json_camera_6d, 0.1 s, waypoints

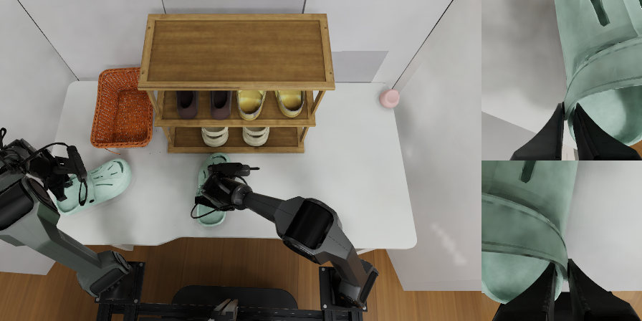R -44 135 986, 2 36 93, 100 -2 -2, 10. L -525 65 986, 0 38 93, 48 81 -33, 10. Camera 1021, -1 -37 -93
{"right": {"position": [-0.044, 0.135, 0.986], "rotation": [-0.013, -0.935, 0.355, 1.000, -0.020, -0.015], "gripper": 0.010}, "left": {"position": [-0.525, 0.065, 0.986], "rotation": [0.876, -0.447, 0.181, 0.483, 0.810, -0.333], "gripper": 0.010}}

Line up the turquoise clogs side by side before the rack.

{"right": {"position": [-0.042, 0.136, 0.993], "rotation": [-0.014, -0.938, 0.347, 0.999, -0.023, -0.022], "gripper": 0.034}, "left": {"position": [-0.524, 0.065, 0.985], "rotation": [0.876, -0.447, 0.181, 0.483, 0.810, -0.333], "gripper": 0.000}}
